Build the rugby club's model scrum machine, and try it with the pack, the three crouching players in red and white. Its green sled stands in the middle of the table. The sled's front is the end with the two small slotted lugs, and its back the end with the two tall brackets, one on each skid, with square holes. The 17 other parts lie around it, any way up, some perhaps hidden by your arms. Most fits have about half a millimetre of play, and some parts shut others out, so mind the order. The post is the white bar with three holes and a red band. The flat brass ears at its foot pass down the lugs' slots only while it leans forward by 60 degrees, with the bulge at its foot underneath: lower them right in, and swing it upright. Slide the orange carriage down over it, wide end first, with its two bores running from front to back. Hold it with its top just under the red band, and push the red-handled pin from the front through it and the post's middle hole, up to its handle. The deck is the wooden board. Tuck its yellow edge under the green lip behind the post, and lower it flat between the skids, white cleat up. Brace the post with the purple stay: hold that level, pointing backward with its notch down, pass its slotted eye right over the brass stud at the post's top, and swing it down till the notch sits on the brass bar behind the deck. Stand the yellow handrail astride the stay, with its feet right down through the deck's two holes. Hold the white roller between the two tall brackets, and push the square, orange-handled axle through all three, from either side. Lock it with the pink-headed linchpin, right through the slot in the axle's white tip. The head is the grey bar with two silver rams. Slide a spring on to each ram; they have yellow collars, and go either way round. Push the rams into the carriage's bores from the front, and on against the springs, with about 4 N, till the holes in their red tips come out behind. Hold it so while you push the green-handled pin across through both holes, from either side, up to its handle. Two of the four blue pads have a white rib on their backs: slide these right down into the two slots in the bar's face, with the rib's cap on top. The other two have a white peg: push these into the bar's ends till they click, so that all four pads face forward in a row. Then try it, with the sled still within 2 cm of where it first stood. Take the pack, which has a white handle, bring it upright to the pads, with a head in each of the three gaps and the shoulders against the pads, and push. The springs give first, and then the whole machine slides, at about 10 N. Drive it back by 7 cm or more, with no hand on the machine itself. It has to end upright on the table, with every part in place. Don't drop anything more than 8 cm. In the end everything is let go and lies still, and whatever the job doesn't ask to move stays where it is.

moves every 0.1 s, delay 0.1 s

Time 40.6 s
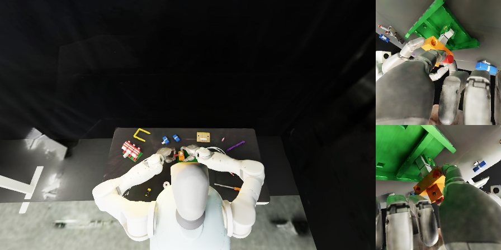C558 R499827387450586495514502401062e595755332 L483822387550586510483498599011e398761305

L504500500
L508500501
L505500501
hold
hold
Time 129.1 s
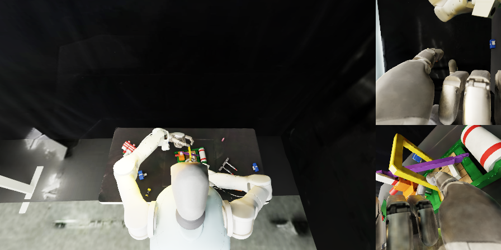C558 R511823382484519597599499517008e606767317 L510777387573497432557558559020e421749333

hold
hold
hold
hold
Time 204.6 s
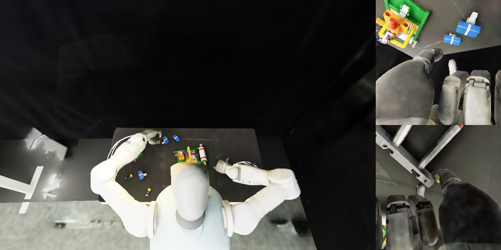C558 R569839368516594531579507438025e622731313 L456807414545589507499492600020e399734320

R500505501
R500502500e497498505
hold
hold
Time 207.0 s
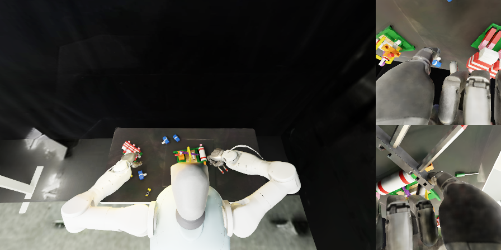C558 R547815370483598492551501414011e618719316 L420818376532593518456498590030e382732279

R454481497486515515493 L480519479499493501500
R449481495485514516493 L480521479499493501500
R446482494486514518493 L480521478498493502500
R445484494487514518493 L480521478498493502500
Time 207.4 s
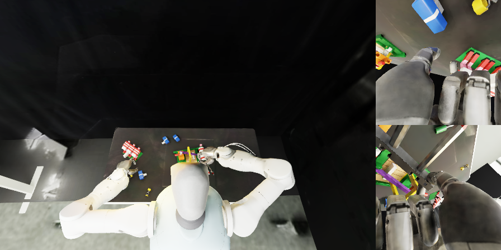C558 R525805369455587478533492406011e614722321 L412826367528594520447498585030e382732274

R445486494487513519493 L480520479499493501500
R445486494488512521493 L480519479499493501500
R448489496487511524493 L484508483499495501500
R450491497487510526493 L488498488499497501500
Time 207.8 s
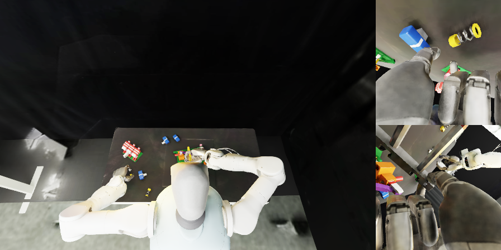C558 R501797367426562475519483403011e609730327 L404834358525595521439499579031e382732272

R461497499488508525493 L494497494
R470502501488506524493 L498499499
R481506502491504517493
R489507500495502510493
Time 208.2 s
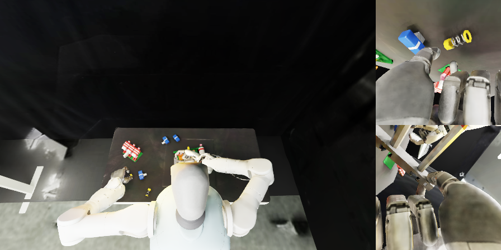C558 R486794367406525476518475405011e603745331 L402833356524595520438499578031e382732268

R495505500497501504493
R498505499
R498504499
R498505499
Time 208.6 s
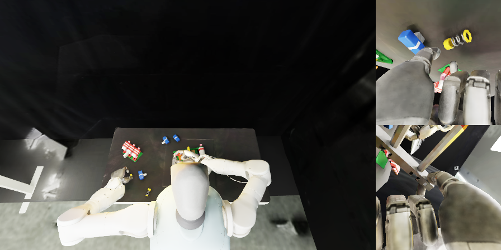C558 R484795368404517476519473405011e601749331 L402833356524595520438499578031e382732268

R498505499
R499503499
hold
hold
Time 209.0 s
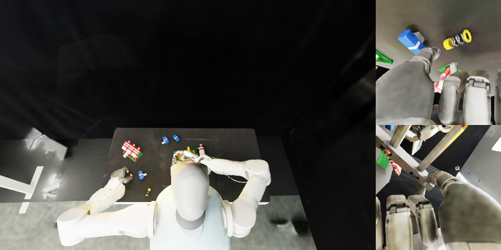C558 R484796367404518476518472406011e600749331 L401833356524595520438499578031e382732269

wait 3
L502509501500502500500
L504519502500504500500
L505518501
L503514501
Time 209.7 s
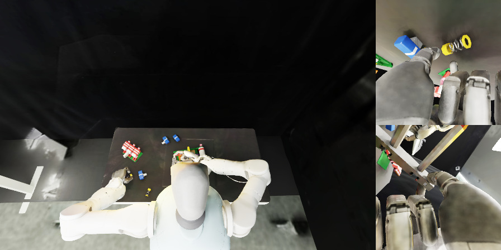C558 R483796367404518476518472406011e600749331 L402838357524595520440498580031e382733273

L502511500
L502509500
L501505500
L501502500
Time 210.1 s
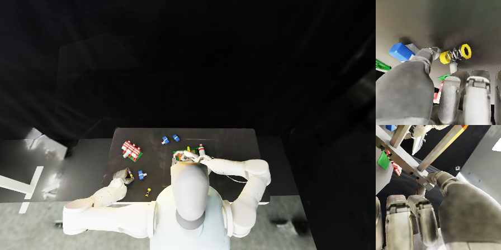C558 R483796367404518476518472406011e600749331 L403842357524595520440499580031e382734278

hold
hold
L501501499500500499494
L501501499500500499494
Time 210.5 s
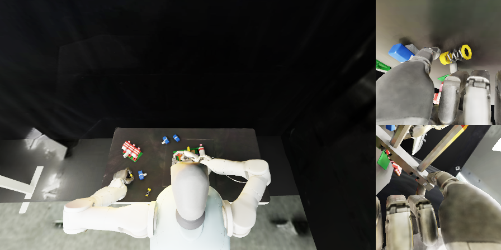C558 R483796367404518476518472406011e600749331 L403842357524595520440499580030e382734279

L500502499
hold
L501502500
hold
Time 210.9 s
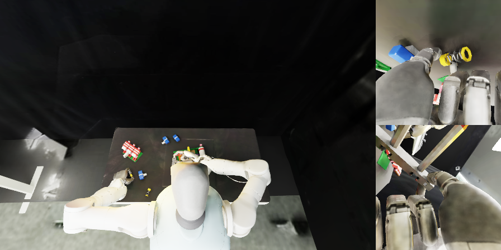C558 R483796367404518476518472406011e600749331 L403843357525595520440499580027e382734279

hold
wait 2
L500499499
L500498499
hold
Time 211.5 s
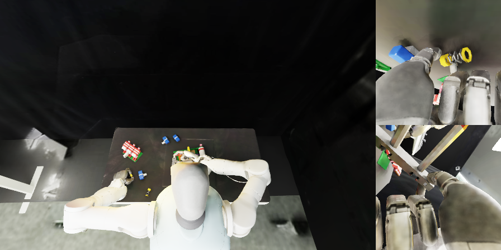C558 R483796367404518476518472406011e600749331 L403843357525595520440499580027e382734279

L500500500
L500501500
hold
L500502500
L500502500
hold
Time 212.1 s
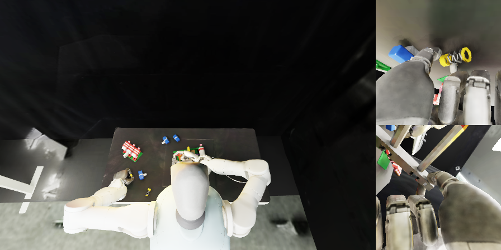C558 R483796367404518476518472406011e600749331 L403843357525595520440499580027e382734279

L500500500
hold
L500499499
hold
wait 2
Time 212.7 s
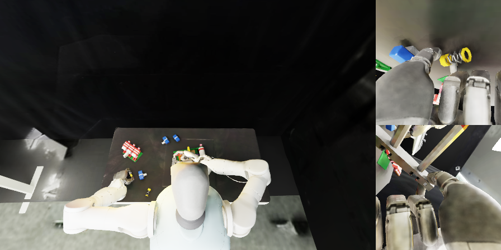C558 R483796367404518476518472406011e600749331 L403843356525595520440499580027e382734279

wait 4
L500500500500500500474
L500500500500500500474
L500500500500500500486
L500500500500500500486
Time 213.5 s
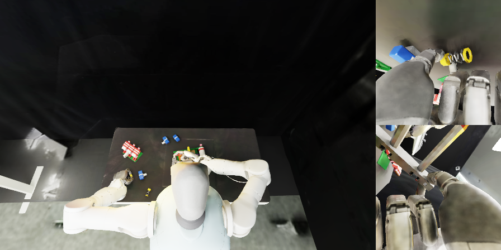C558 R483796367404518476518472406011e600749331 L403843356525595520440499580017e382734278

L500500500500500500486
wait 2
L500487500
L501475500499500499490
L510471495492500492490
L520470489485500486490
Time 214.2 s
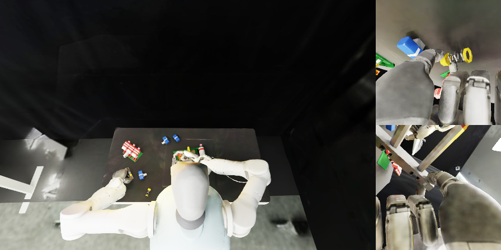C558 R483796367404518476518472406011e600749331 L404836356528595516441504580017e382732272

L525475487482498482490
L528481486480496480490
L530485487481495480490
L529488488482493480490
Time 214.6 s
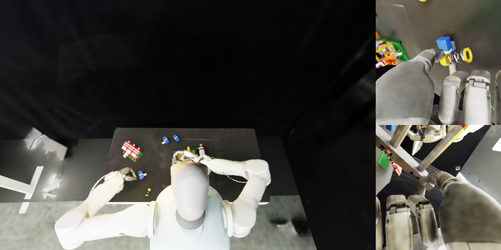C558 R483796367404518476518472406011e600749331 L416826350553585492444542572017e382731265

L530490488482492479490
L530491488482492478490
L532490487482490476490
L534490486482488475490
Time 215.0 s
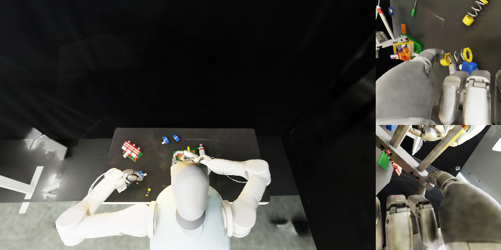C558 R483796367404518476518472406011e600749331 L430821344579558480456576548017e382732269

L536491486482486473490
L537491486482485471490
L538490487483484471490
L538491488484483471490
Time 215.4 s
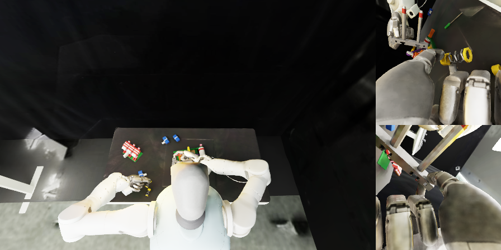C558 R483796367404518476518472406011e600749331 L446816338598515489487598517017e382732272

L539490488485482471490
L539489489486481471490
L539489491487480472490
L541489491486480472490
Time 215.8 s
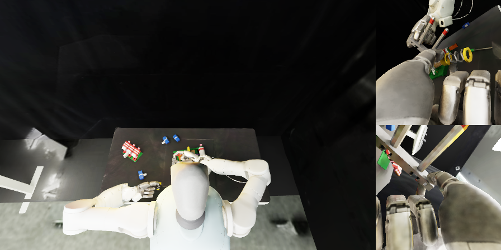C558 R483796367404518476518472406011e600749331 L462810334594472519529596497017e382735279

L541488493487480473490
L541488494487480474490
L534490497489484478490e513532525
L527492500492488483490e512529514
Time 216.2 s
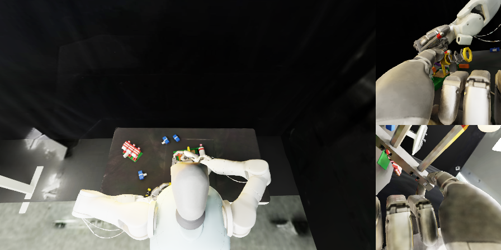C558 R483796367404518476518472406011e600749331 L479804332566446552565575495017e386744293

L519495501493491489490
L513496504495494492490
L507498506497496495490
L504500507498498497490
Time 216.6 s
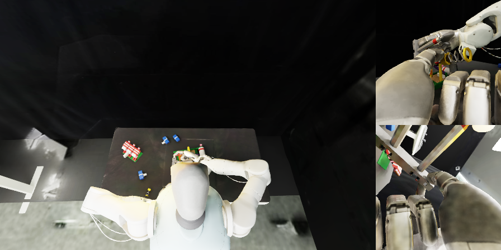C558 R483796367404518476518472406011e600749331 L486802333551442563577564498017e390752298

L501501504e499504494
Le498503492
hold
hold
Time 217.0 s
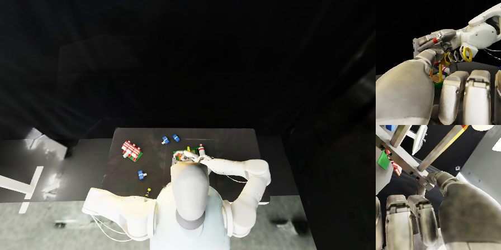C558 R483796367404518476518472406011e600749331 L487802335548441565579562498017e391754297

hold
hold
hold
L501500501
L502500502
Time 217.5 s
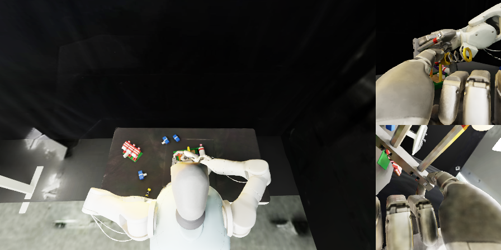C558 R483796367404518476518472406011e600749331 L487802335548441565579562498017e391754297

L502501503498500500490
L502501503
L503500503e499504494
L503500503499500499490e499504493
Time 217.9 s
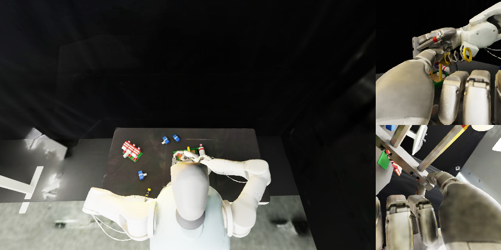C558 R483796367404518476518472406011e600749331 L488802336548442566578562497017e391755297

L501502503
L502502504499500499490
L500502506
L499502508
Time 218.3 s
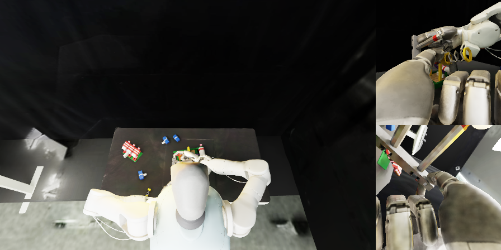C558 R483796367404518476518472406011e600749331 L488803338547443567579561496017e391756296

L498502509
L498502509e499501497
L499501505e499501496
hold
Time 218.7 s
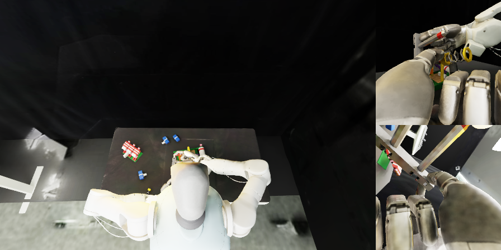C558 R483796367404518477518472406011e600749331 L487804341547443567579561496017e391756296

hold
hold
L498503511
L495506521499501500490
L494506524
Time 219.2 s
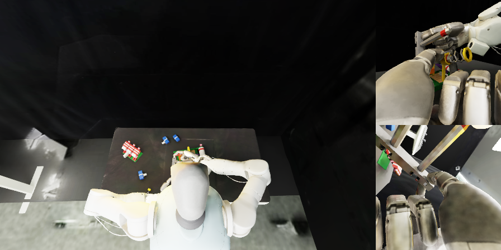C558 R483796367404518477518472406011e600749331 L487805344548443567579561495017e391756297

L493507524
L494506521
R499500497 L492505522
R499501495 L492503519
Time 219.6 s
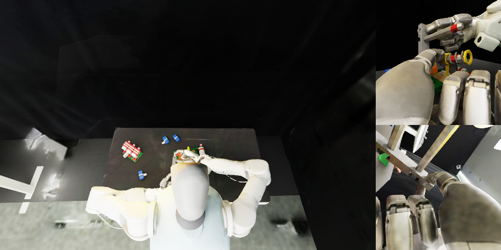C558 R484795370404518479516473405011e600748331 L485809352550444566579561492016e393756299

R499502493 L492501517500497499490
R498502492 L494499513501496499490
R498503492499497500493 L495497510501496500490
R498504491499497499493 L495497508501497500490
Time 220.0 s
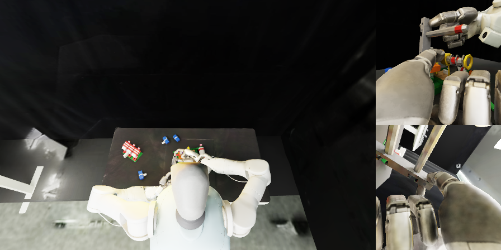C558 R484795371404518480515474405010e601748331 L485810354550444566579561492016e393757301

R498504491498497499493 L495497508501497499490
R498504491498497499493 L495497508501497499490
R498504491498497500493 L495497508500497499490
R498504491498497500493 L495497507500497500490
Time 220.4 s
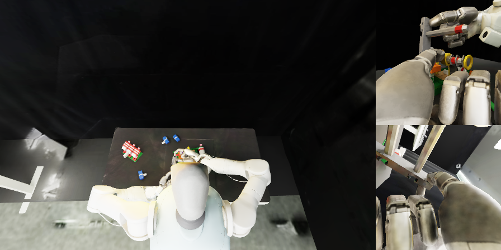C558 R484794371404518480515474404010e601748331 L485810355550444566579561492016e393757301

R498504491498497499493 L495497507501497500490
R498504491498497499493 L495497508501496499490
R498504491499497499493 L497496510501498500490
R498505491499497500493 L497494511502499501490
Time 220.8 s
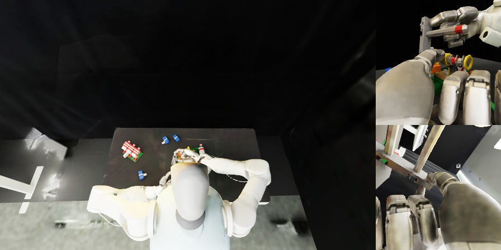C558 R484794371404518480515474405010e601748331 L485810355550444566579561492016e393757301

R498505491498497500493 L496495513
R498505490498497499493 L496496514502499500490
R497505489498497499493 L496496512
R497505489498496499493 L495495510501497499490
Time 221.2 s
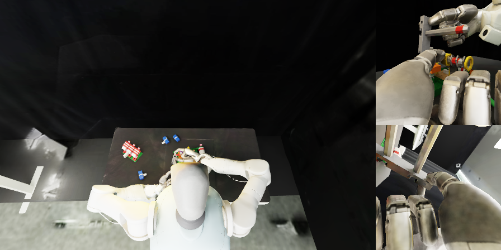C558 R484794371403518481514475404010e601748331 L485810356553445564577563490015e393756301

R497506489498496499493 L495495509501496499490
R497506488498496499493 L496495509501496499490
R498505489498496499493 L496495509501497499490
R498505489498497499494 L495495509501497499490
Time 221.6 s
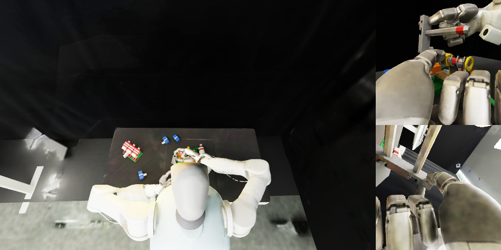C558 R484794371403518481515475404010e601748331 L485810356553445564577563490015e393756301

R498506489498497499494 L496494509501497499490
R497506489498496499494 L496495509501496499490
R497506489498496499494 L495495510501497500490
R498506489498496499494 L495495510501498501490
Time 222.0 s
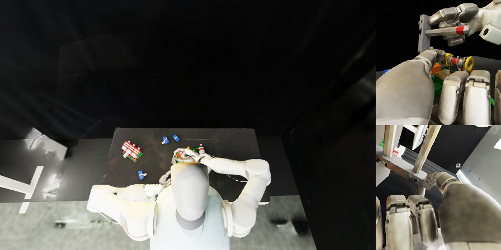C558 R484794371403518481514475404010e601748331 L485810357554445564577563490015e393756301

R498506489498496499494 L495495510
R498507488498497499494 L500500500500500500490
R499504494 L500500500500500500490
R500503498 L500498503
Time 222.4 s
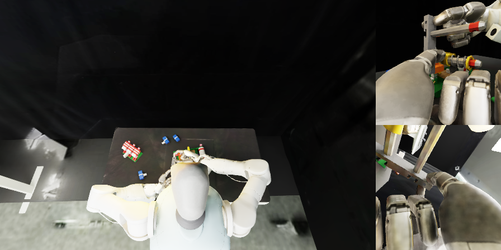C558 R484795368404518477518474405010e600748331 L484811358553446565576564491014e393755301

L500497503
R500502499 L500498502
R500502499 L500498502
R500502498 L500497501
R500502498 L500497501
R500502499 L500498501
R500502499 L500498502
R500502498 L500498502
R500502498 L500498501
R500502499 L500498501
R500502499 L500498501
R500502498 L501497498
R500502498 L502496495
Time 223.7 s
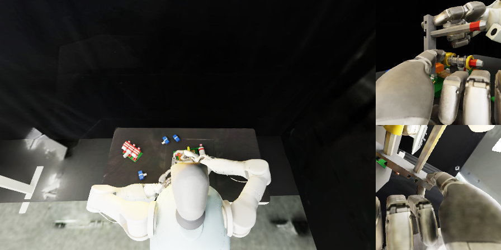C558 R484795368404518477518474405009e600748331 L484810358553446565576564491014e393755301

R500503499 L501498496
R500503499
R500503499
R500502499
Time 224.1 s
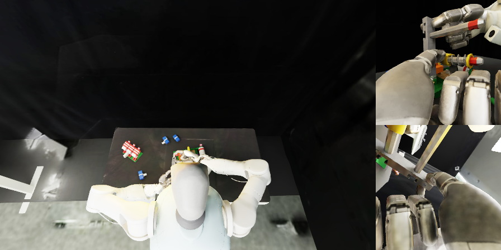C558 R483795368404518477518474405009e600748331 L484810357553446565576564491014e393755301

R501502499
R501503499
R500502500
R500502500
R501502499 L500498501502499500490
R501502499 L499496502503498501490
R500503500 L498496503504497501490
R500503500 L498495504504496501490
R501503498 L498496506503497501490
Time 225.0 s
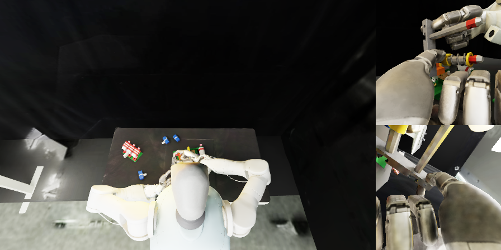C558 R483795368404517477518474405008e600748331 L484809357552444564575566496014e393756301

R501504498 L497498509502498500490
R500504498 L497499507
R500504497 L498498504
R500505497 L498498503
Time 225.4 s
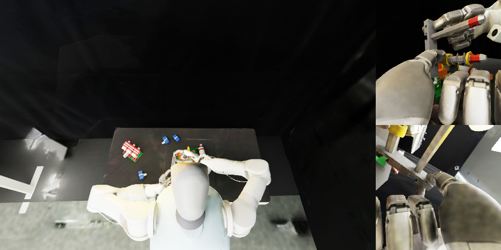C558 R483794368404517477518474405008e600748331 L483809358552443564575566498014e393756301

R500505498 L498498503
R501504498 L499498503
R501504497 L499498503
R501504497 L499498503
R500504498 L499498503
R500505498 L498498503
R500505498 L498498504501499500490
R501504497 L499498503
R501504497 L499498503
R500504498 L499498503
R500504498 L498498503
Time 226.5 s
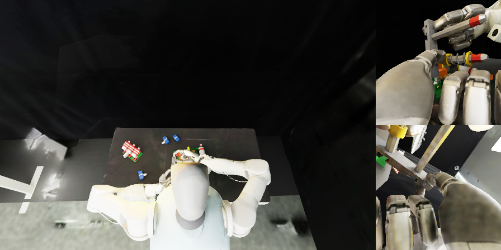C558 R483794368404517477518474405008e600748331 L483809359552443564575566499014e393756301

R500505497 L498498503
R500505497 L499498503
R500504498 L499498503
R501504498 L499498503
R501504497 L498499503
R500504497 L498500503
R500505498 L498499503
R500504498 L498499502
R500504497 L498499502
R501504498 L499499502
R501504498 L499499502
R501504498 L499499502
R500504498 L499499502
R500504498 L499499503
R501504498 L498502505499500499490
R501504498 L497504507498500499490
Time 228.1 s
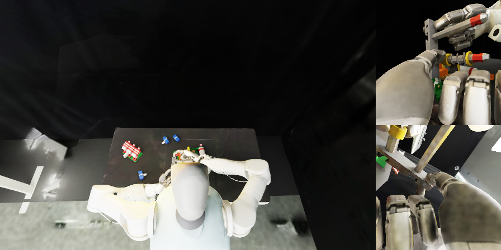C558 R483794368404517477518474405008e600748331 L483809359552442563575566499014e393756301

R500504498 L499503505
R500503499 L500501501
hold
hold
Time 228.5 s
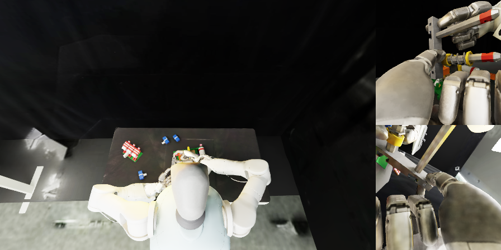C558 R483795368404518477518473405008e600748331 L482810361551443564576565498014e394756302

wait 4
L500500501500500500518
L500500501500500500518
L500500500500500500512
hold
hold
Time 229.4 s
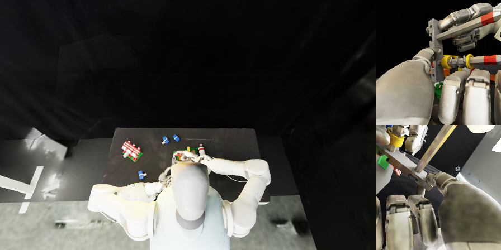C558 R483796367405518476518473405008e600748331 L482809361551443564576565498026e394756302

hold
hold
L497503492
L494505485
L493506483
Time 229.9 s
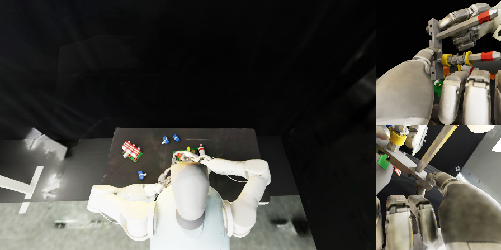C558 R483796367405518476518473406008e600748331 L482810359551443564576565498026e393756301

L494505484
L497503491
L500501498
hold
